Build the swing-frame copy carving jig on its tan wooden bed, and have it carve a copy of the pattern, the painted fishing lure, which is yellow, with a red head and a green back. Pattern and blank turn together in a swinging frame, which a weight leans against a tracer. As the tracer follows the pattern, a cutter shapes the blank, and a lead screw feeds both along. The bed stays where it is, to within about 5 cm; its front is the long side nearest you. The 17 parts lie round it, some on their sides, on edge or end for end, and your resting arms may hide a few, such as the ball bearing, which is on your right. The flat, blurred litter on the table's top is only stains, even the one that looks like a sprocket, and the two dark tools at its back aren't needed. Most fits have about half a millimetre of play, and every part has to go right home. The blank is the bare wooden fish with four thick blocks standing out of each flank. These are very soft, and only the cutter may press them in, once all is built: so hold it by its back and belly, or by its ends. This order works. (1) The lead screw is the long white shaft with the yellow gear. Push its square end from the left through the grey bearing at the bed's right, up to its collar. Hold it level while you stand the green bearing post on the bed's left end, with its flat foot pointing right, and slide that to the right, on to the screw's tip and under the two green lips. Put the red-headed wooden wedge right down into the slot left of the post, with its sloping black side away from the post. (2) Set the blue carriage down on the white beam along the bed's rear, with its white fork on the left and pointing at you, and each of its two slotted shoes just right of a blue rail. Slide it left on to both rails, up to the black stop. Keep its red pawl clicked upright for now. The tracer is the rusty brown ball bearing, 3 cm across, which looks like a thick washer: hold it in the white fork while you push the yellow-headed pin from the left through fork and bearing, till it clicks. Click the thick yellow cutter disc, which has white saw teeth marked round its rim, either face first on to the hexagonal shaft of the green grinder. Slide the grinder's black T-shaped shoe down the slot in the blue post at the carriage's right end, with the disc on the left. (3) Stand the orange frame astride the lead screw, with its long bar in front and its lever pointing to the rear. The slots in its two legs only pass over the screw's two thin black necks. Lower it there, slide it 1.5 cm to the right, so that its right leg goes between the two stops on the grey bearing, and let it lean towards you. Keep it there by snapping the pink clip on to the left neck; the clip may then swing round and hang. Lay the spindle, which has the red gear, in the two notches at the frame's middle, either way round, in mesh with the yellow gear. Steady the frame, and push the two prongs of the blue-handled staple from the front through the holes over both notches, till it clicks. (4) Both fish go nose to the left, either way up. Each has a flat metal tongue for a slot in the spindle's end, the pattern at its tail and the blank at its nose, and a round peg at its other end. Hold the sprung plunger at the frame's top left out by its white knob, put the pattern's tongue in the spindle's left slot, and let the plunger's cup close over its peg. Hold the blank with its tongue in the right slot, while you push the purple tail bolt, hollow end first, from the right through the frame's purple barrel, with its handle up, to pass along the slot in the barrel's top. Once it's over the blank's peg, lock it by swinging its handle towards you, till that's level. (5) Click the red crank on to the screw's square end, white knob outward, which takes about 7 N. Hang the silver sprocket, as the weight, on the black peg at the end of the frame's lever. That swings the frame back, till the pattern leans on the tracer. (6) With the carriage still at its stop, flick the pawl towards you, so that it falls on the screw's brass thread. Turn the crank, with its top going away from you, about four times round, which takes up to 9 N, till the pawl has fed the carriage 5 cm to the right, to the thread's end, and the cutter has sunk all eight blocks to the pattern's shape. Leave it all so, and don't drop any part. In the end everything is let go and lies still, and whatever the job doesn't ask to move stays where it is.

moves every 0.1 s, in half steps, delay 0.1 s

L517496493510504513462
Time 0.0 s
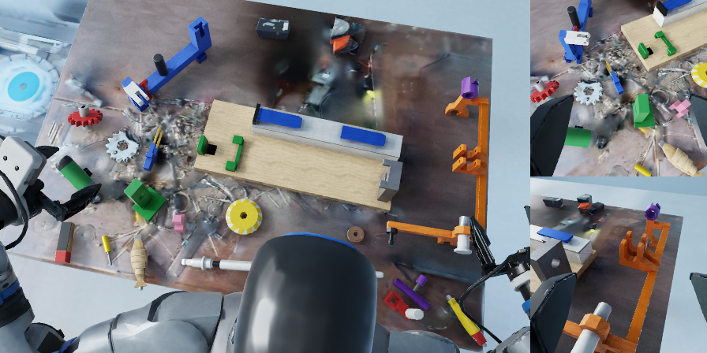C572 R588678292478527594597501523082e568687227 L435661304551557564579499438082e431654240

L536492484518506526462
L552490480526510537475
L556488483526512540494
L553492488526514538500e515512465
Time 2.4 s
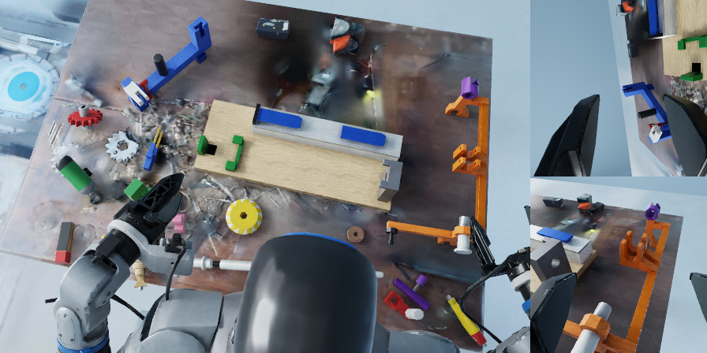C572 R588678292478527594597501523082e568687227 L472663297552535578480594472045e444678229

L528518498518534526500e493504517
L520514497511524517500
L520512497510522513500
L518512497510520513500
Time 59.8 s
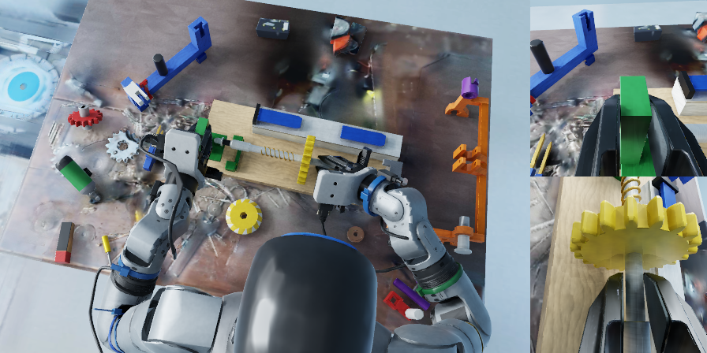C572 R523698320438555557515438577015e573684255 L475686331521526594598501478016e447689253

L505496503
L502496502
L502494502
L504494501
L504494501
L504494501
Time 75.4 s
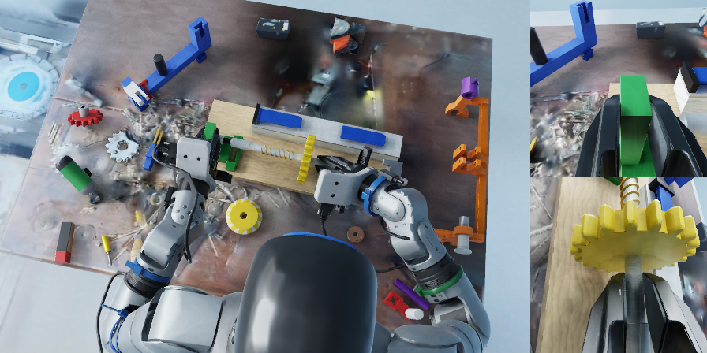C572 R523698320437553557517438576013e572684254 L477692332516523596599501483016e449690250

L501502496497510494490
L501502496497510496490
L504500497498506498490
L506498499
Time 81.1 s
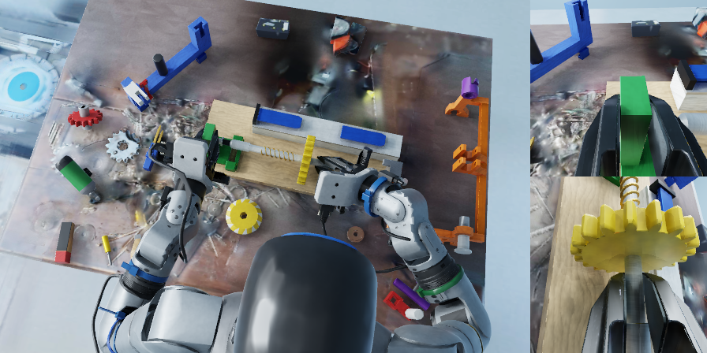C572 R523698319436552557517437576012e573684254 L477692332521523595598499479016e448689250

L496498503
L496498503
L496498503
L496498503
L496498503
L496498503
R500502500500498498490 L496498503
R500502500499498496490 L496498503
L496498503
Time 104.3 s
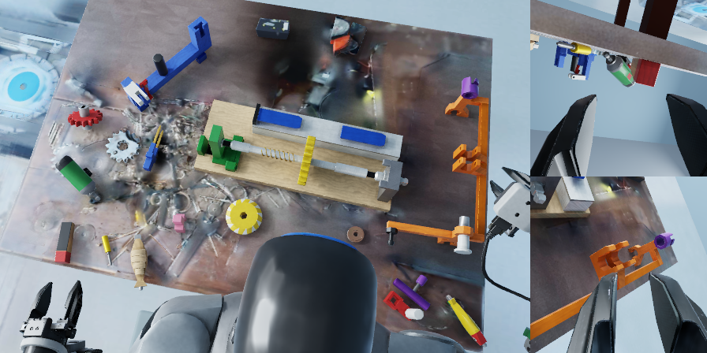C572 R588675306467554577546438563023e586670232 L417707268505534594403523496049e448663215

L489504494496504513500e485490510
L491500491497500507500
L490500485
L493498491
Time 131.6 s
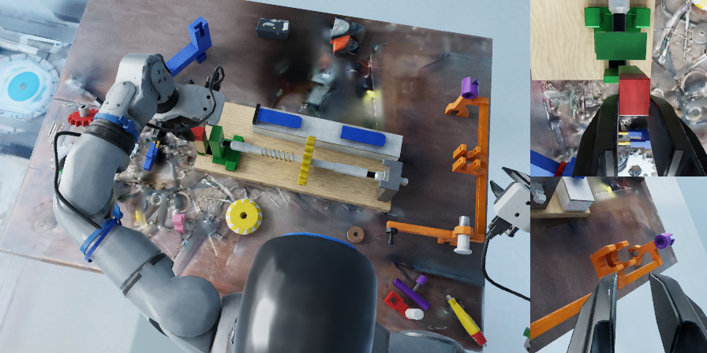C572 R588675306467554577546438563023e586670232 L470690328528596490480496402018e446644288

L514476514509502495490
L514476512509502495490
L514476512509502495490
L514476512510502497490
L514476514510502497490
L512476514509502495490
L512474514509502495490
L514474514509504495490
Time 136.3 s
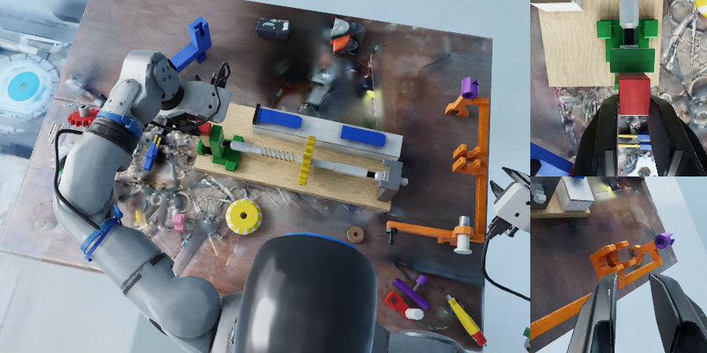C572 R588675306467554577546438563023e586670232 L473688330529596494478501402018e446643288

L505490507
L505490507
L505490507
L505490507
L505490507
L505490507
L505490507
L505490505
L505490505
L505490507
L503490508
L503490508
L505490505
L505490507
L505490507
L505490507
L505490507
L505490505
L505490505
L505490507
L503490508
L503492506504500501490
L501494504503500504490
L501494504
L503490506
L507488507
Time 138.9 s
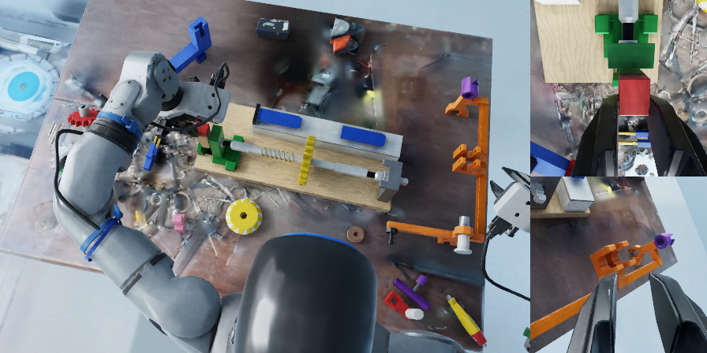C572 R588675306467554577546438563023e586670232 L472689329527596494479500402018e446643288

L507488507
L507488507
L507488507
L507488507
L505490505
L503494504
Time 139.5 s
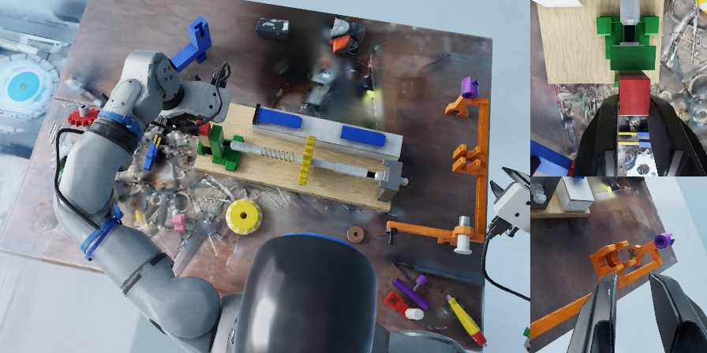C572 R588675306467554577546438563023e586670232 L473688330527596495479501402018e447643288

L502496502
L502496502
L502496502
L500496502
L500496502
L502496502
L500496502
hold
L500500502
L498504502
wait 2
L500498502
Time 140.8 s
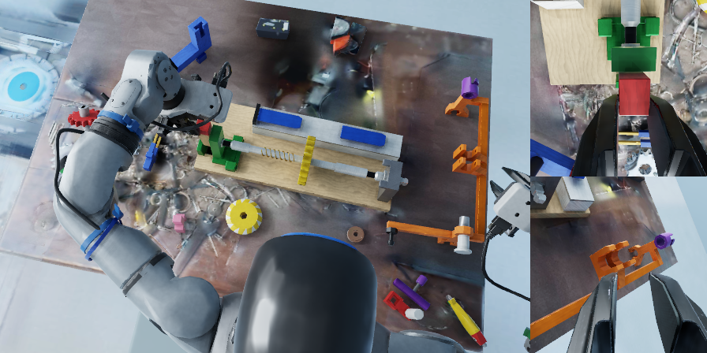C572 R588675306467554577546438563023e586670232 L473688330527596495478501402018e447643288

L500496500
L500496500
L500496502
L502496502
L502496502
L502496502
L502496502
L502496502
hold
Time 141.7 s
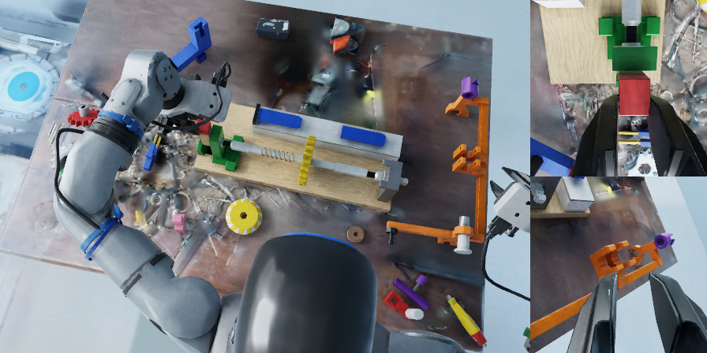C572 R588675306467554577546438563023e586670232 L473688330527596495479501402018e447643288

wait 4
L500504500
L500508500
L500512498
L500516498
L500514498
L498514498498498498490
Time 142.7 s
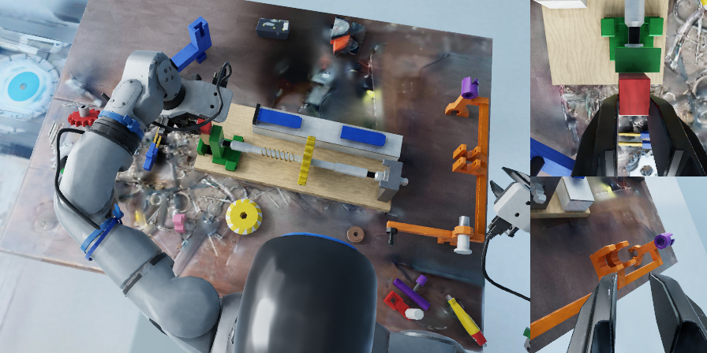C572 R588675306467554577546438563023e586670232 L473688330528596496479502402018e447643288

L497516496
L497518496
L500518498
L499514496e502492502
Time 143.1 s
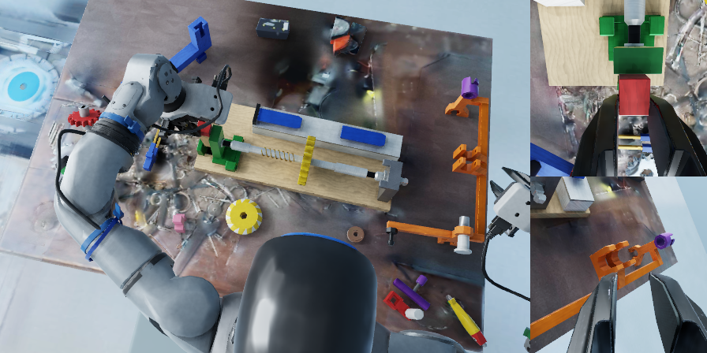C572 R588675306467554577546438563023e586670232 L473690330528596496479502402018e446644288

L499514496e502492502
L497518494
L497522494
L497520496
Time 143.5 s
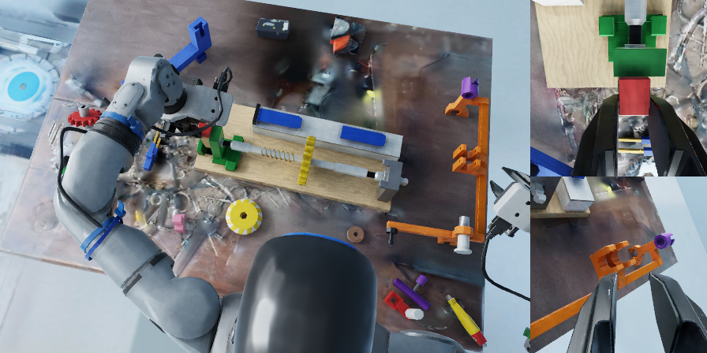C572 R588675306467554577546438563023e586670232 L473692330528596496479502402018e447643288

L497516496
L497510496
L497508496
L497508496
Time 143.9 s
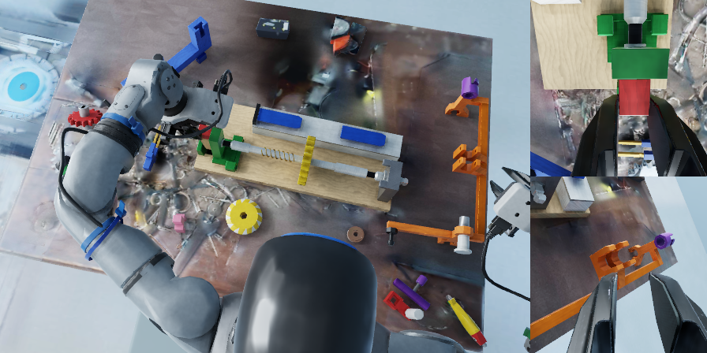C572 R588675306467554577546438563023e586670232 L473693330528596496479502402018e447643288

L497506496
L499506496
L497506496
L497506496
L497506496
L497506496
L497506496
L497506496
L497506496
L500504498
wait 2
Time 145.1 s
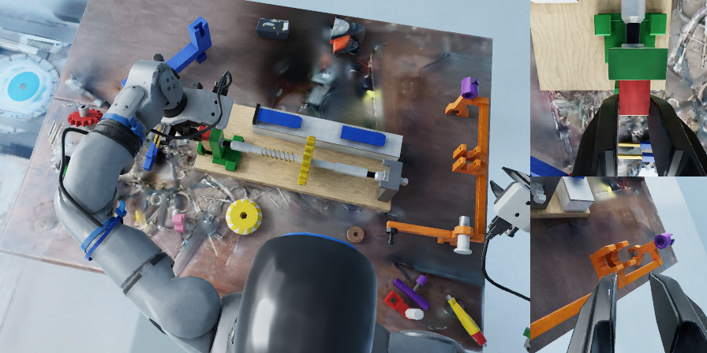C572 R588675306467554577546438563023e586670232 L473694330528596496479502402018e447644288

hold
L498504500497500496490
L498506500497500494490
L498504500
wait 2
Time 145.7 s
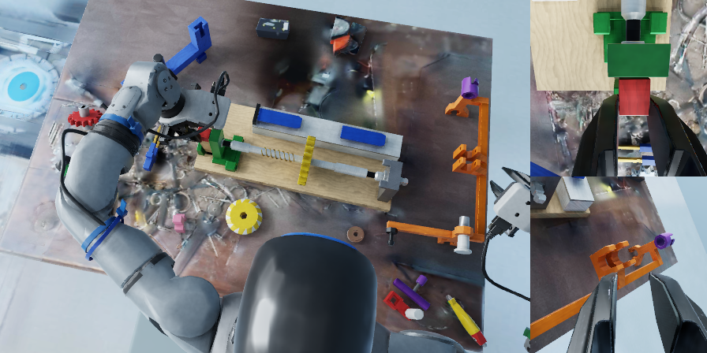C572 R588675306467554577546438563023e586670232 L473695330530595494479501402018e447644289

hold
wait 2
L500498500500500498490
hold
hold
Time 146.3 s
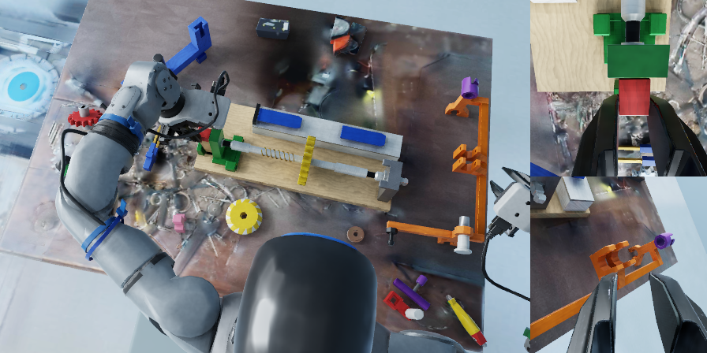C572 R588675306467554577546438563023e586670232 L473695330531595494479501402018e447644289

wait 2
L498502500
L496506501
L496504501
hold
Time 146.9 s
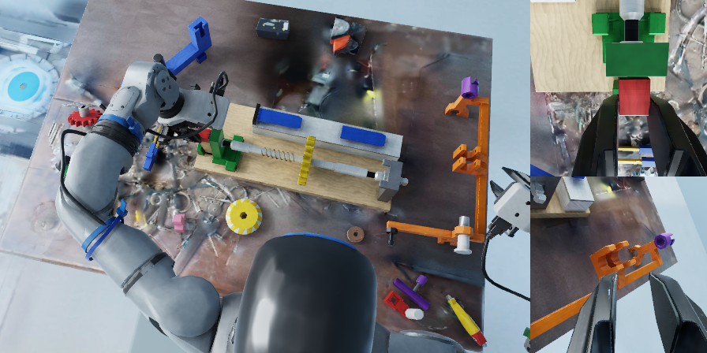C572 R588675306467554577546438563023e586670232 L472695330531595494479500402018e447644289

L502498500
L502496502
L502496502
L502496502
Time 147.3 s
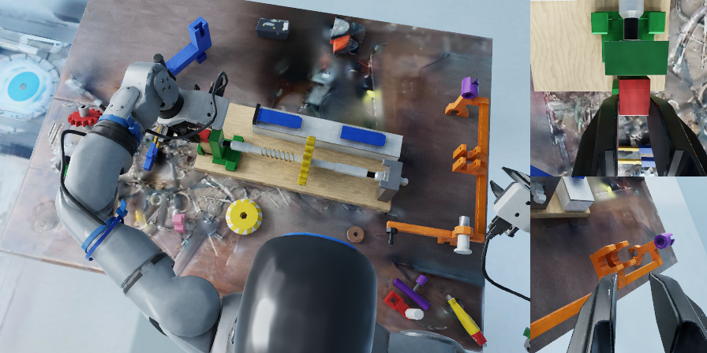C572 R588675306467554577546438563023e586670232 L472695329531595494479500402018e447645289

L502496502
L502496502
L502496502
L502496502
L502496502
L502496502
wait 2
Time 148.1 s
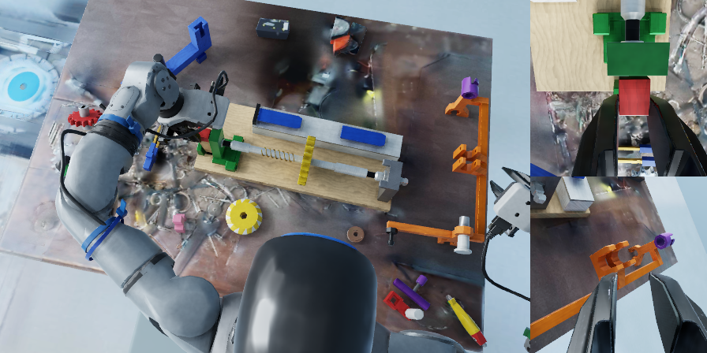C572 R588675306467554577546438563023e586670232 L472695330531595494479501402018e447644289

hold
L500502498498500498490
L500506498
L500506498
L500506498
L500504498
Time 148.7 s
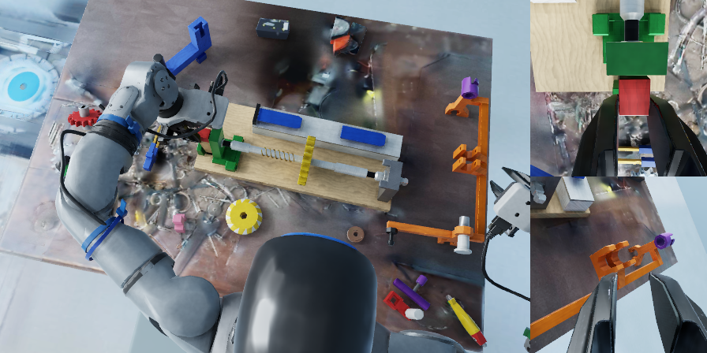C572 R588675306467554577546438563023e586670232 L472695330532595494479500402018e447644289

L500504498
L500504498
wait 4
L500502500501500504490
L500504502501500506490
L500504500501500508490
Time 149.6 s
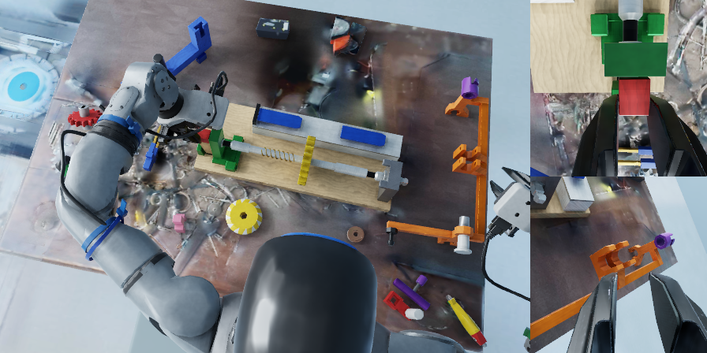C572 R588675306467554577546438563023e586670232 L473695329532595493479500402018e447645289

L500504500501500508490
L498504500501500506490
L498504500
L498504500
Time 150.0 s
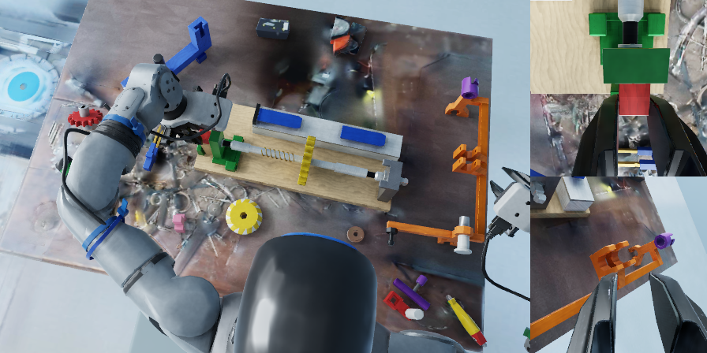C572 R588675306467554577546438563023e586670232 L473696329529595493480499402018e447645289

L496506499501500504490
L498508498
L498512498
L500514500
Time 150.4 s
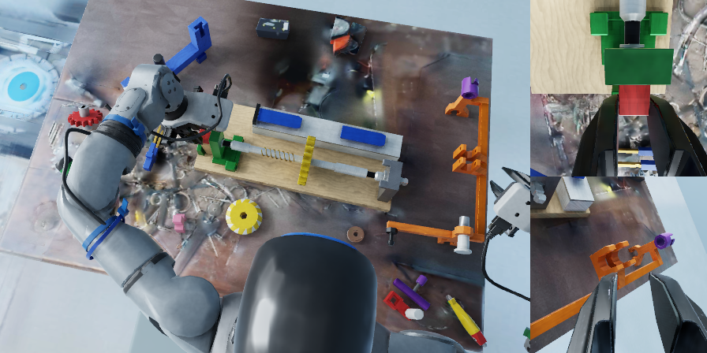C572 R588675306467554577546438563023e586670232 L473697329528596494480500402018e447645289

L500512500
L500512498
L498514498
L497512496
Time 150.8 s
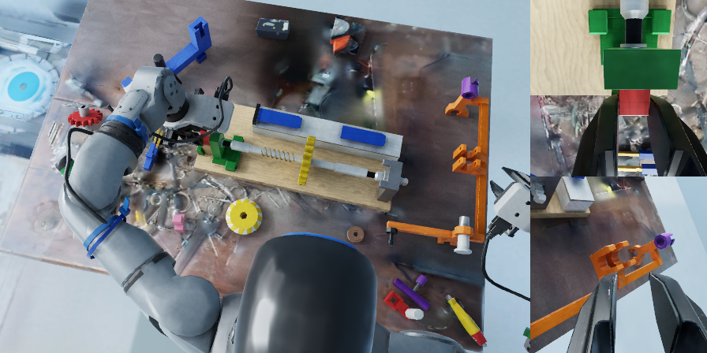C572 R588675306467554577546438563023e586670232 L473699329528596494480500402018e447645289

L497508496
L497506496
L496506499
L496506499
L498506498
L497506496
L497506496
L497506496
L498506498
L496506499
L496506499
L497506496
L497506496
L497506496
L498506498
L498506498
L496506499
L497506496
L497506496
L497506496
L496506499
L496506499
L498506498
L497506496
L497506496
L495512493497500505490
L490518489495500507490
L486524488493500507490
L484526486491500509490
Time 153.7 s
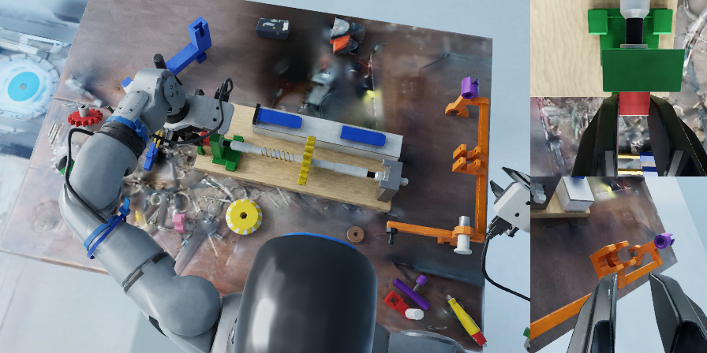C572 R588675306467554577546438563023e586670232 L473699329528596494480500402018e447646289

L486526486491500507490
L487526484491500507490
L488524486491500507490
L490524485491500507490
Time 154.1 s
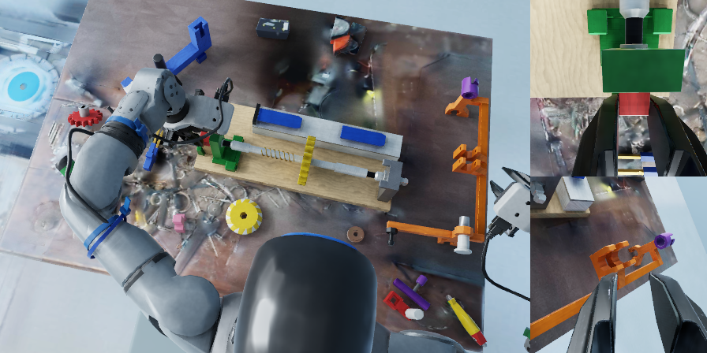C572 R588675306467554577546438563023e586670232 L473699329528596494479500402018e447646289

L488522486491500507490
L493512491497500505490
L499504496498500502490
L499506496
L495506497
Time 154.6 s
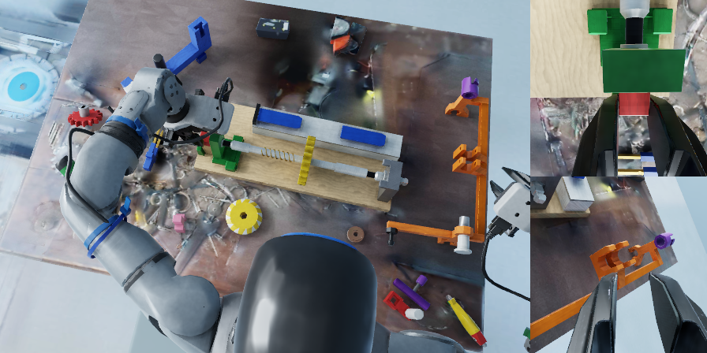C572 R588675306467554577546438563023e586670232 L473699329528596494479500402018e447646289

L495508495
L497508494
L497508494
L495508495
L495508495
L495508495
L495506497498500502514
L496502499500498502512
L496502499500500502509
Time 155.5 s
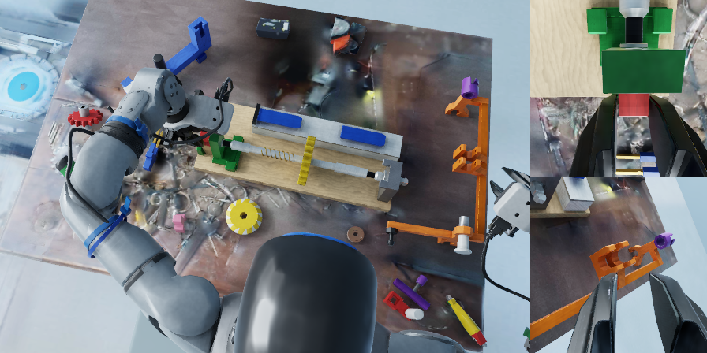C572 R588675306467554577546438563023e586670232 L473700329528596493479499402024e447646289

L496500501
L494500501
L494500501
L496500501
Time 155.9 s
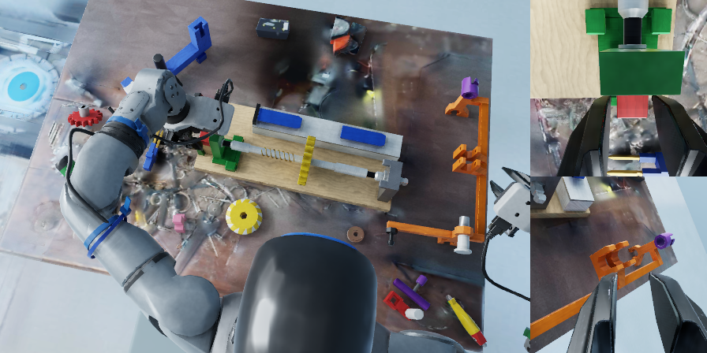C572 R588675306467554577546438563023e586670232 L473700329528596493479499402029e447646289

L494500501
L494500501
L494500501
L494500501
L494500501
L496500501
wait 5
L490472503
L485442506500498500500
L483446523505484505500
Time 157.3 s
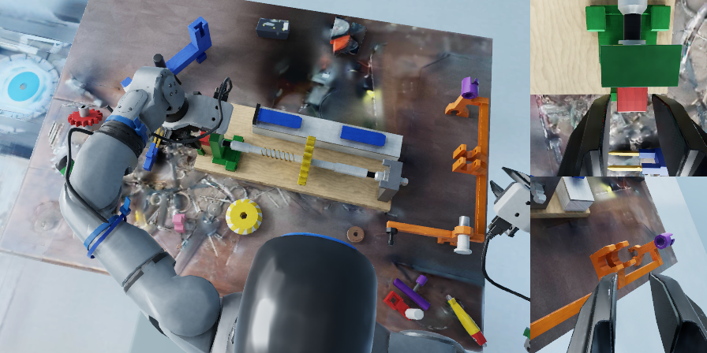C572 R588675306467554577546438563023e586670232 L472697330527596493479499402029e447645289

L487466536510470511500
L490492542512460514500
L493502544515458516500
L492508540517456516500
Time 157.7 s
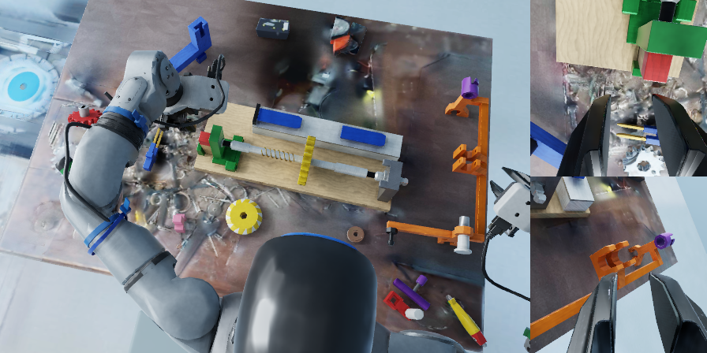C572 R588675306467554577546438563023e586670232 L470692335521598503496504400029e449642290

L494506539517458516500
L491504536518458513500
L489500534520458511500
L488496530522456509500
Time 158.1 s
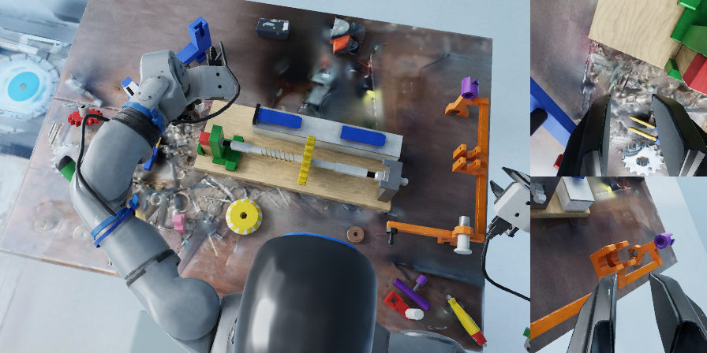C572 R588675306467554577546438563023e586670232 L468694342510598517520514403029e452642292

L494494529523458507500
L494492527523458505500
L492492526523458505500
L489492524525460502500
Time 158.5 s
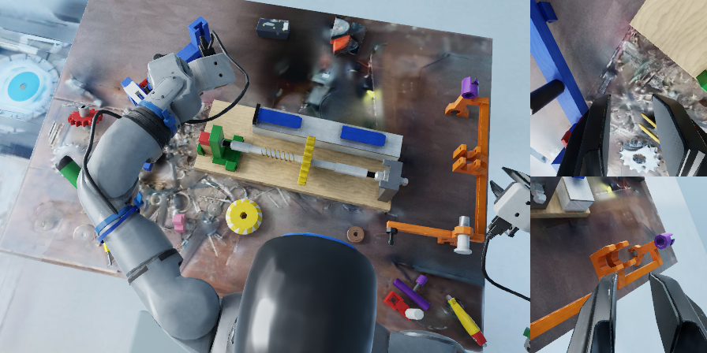C572 R588675306467554577546438563023e586670232 L466693347499595531542528414029e453643294

L489490524527460502500
L487486522526460498500
L489484522528462496500
L487482520529462493500
